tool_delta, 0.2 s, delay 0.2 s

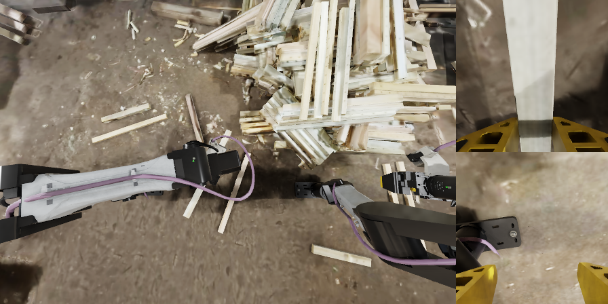R 535 425 -35, 3 100 1, 99 -3 -11, 61. L -77 497 8, -3 100 -1, 90 3 -43, 23. Camera 606, -1 99 16, 100 1 0

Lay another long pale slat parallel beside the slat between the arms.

R484572501503501488501 L479560526498501492486
